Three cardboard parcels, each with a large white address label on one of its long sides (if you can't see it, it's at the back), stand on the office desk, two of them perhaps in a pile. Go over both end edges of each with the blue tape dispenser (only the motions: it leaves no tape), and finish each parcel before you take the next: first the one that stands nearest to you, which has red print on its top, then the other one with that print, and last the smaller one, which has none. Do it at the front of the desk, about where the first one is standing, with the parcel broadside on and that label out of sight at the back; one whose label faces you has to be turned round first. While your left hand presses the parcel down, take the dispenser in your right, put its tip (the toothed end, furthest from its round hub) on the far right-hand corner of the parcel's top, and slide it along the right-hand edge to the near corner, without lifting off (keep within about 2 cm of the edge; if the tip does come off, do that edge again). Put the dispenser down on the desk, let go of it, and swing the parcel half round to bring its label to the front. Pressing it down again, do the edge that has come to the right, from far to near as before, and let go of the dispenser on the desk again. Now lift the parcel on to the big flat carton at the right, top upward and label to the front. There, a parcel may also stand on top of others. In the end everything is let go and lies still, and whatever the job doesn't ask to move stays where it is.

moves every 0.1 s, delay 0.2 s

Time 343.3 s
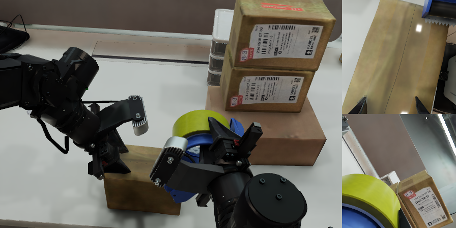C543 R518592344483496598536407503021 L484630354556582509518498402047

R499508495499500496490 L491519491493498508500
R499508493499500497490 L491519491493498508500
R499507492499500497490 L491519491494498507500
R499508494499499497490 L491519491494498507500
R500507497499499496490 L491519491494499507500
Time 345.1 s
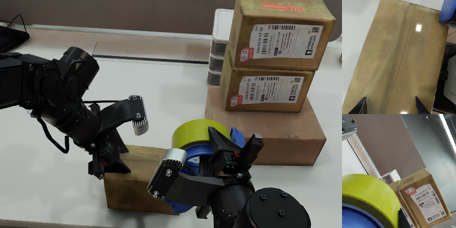C543 R517593340483497598535406503021 L484630354556583509518498402047

R500503500 L491519491494499507500
R500503500 L491519491494498507500
R504492502495502500490 L491519491493498508500
R508481504490504502490 L491519491493498508500
R517485511485507505490 L490519491494498507500
R524489517483509510490 L490519491494498507500
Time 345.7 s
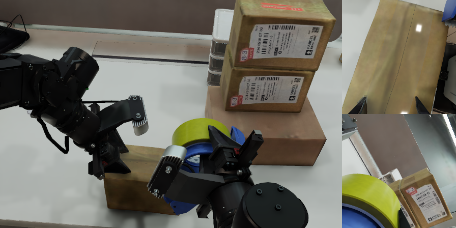C543 R519591341485508599531406512021 L484630354556583509518498402047

R527492519483510515490 L491519491494498507500
R525494519483509516490 L491519491494498507500
R525497518483509516490 L491519491494498508500
R524498518484510517490 L491519491493498508500
R523501518485510516490 L490519491493498508500
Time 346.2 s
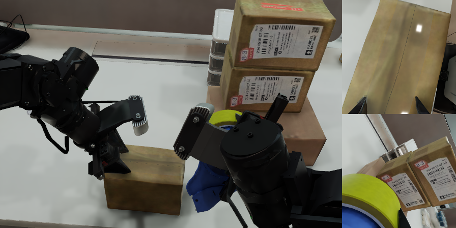C543 R531593349498535594541415533021 L484630354556582509518498402047

R522503518485510516490 L490519491494498507500
R521505518486510515490 L491519491494498507500
R520507518487510515490 L491518491494499507500
R518509517487509514490 L491518491494498507500
R517510517487509514490 L491519491494498507500
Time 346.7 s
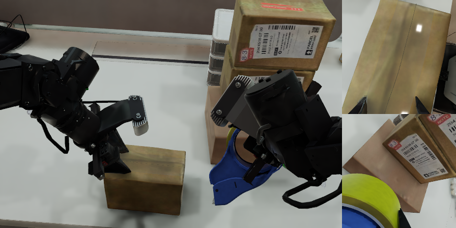C543 R547604355507566575561437549021 L484630354556583509518498402047

R516512516488509514490 L491519491494498507500
R516514516488510513490 L491518491494498507500
R506503513495506510490 L491519491493498508500
R505505513496506510490 L490519491493498508500
R508510514493507511490 L490519491494498507500
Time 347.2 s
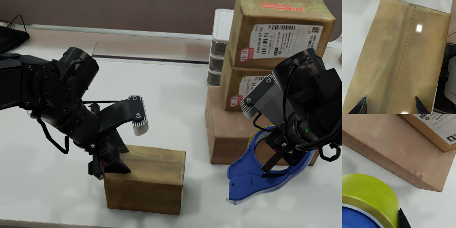C543 R557616358507584554574459554021 L484630354556583509518498402047

R507506514496507509490 L491518491494498507500
R505508512495506509490 L491518491494498507500
R506513513493507510490 L491518492494498507500
R504509512496506508490 L491518492494498507500
R504511511495506508490 L491518491494498507500
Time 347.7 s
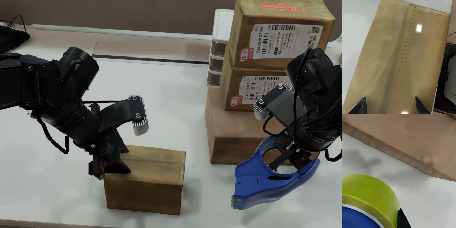C543 R564627358504594535583477551021 L484630354556582509518498402047

R504517511493507510490 L491519491494499507500
R504512510495506508490 L491519491494498507500
R502513508495506507490 L491518491494498507500
R501520508492508509490 L490519491493498508500
R501515508495507507490 L490519491493498508500
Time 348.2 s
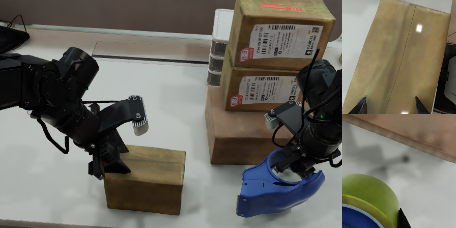C543 R568638357499599516589494546021 L484630354556582509518498402047

R500515506495507507490 L491518491494498507500
R499521505493507509490 L491518492494498507500
R498517505494506508490 L491518492494498507500
R497508509501503505490 L491518491494498507500
R495505512505501504490 L491519491494498507500
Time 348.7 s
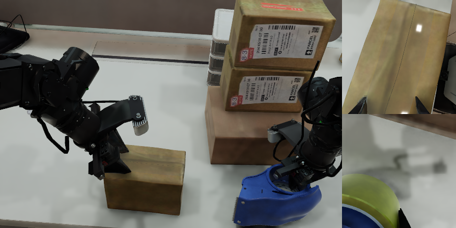C543 R570649354493600499593507537021 L484630354556583509518498402047

R494503512505501503490 L491519491494498507500
R494503513505501503490 L491518491494498507500
R495501513505501503518 L490518491494498508500
R495501513505501503518 L490519491494498508500
R496491511505501502514 L491518491494498507500
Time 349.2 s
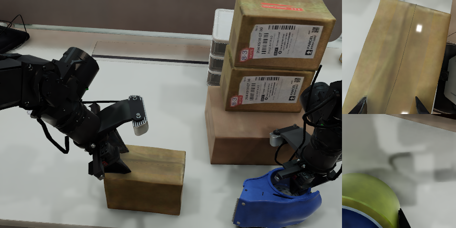C543 R570650354491600500593508536030 L484630354556582509518498402047

R498482508504501502500 L491518492494498507500
R500468508504501502500 L491519491494498507500
R501458510506501502500 L491519491494498507500
R501459509505500502500 L490519491493498508500
R491467505510498505496 L490519491493498508500
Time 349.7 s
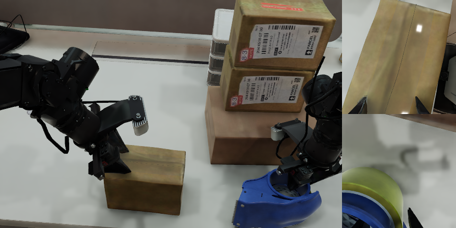C543 R570640354491600500593509536038 L484630354556582509518498402047

R481472503517495508500 L491518491494498507500
R470476503519495509484 L491518492494498507500
R463480504518495509486 L491518491494498507500
R464483504516497509493 L491518491494498507500
R464483504515498508489 L494510495496499505500
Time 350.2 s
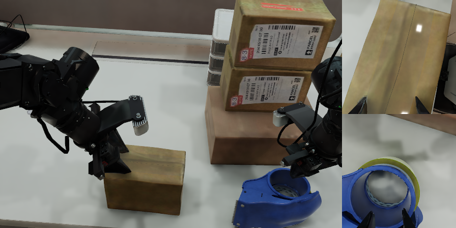C543 R560631350483598514589509544021 L484630354556582509518498402047

R462484503515499508489 L497501498498500502500
R463485503514499507495 L500494500500500500500
R463485504513500507490 L499490499
R461485503514500508490 L499485500
R461485502513499508500 L500482501
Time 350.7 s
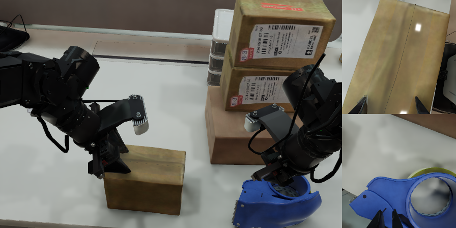C543 R546628346477594525586508550001 L484629354555583508518497402047

R461485503513500508500 L499487507499505498473
R460486503513500508500 L499493511497510497473
R462486503513500509500 L499497511496512496486
R473485507510501508500 L501496505497509497500
R477486508509501508500 L503497506498508497479
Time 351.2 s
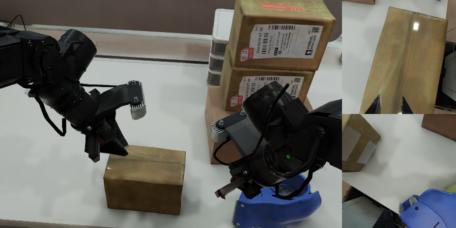C543 R529628341470589534583506555000 L483625358557582501510494401020

R477487507509501507500 L503499510498507496479
R475487506509500507500 L502502510497506496493
R479487507508501507500 L501500508498506497500
R482488507507501507500 L503499506498505497500
R483488507507501507500 L503498504498504497500
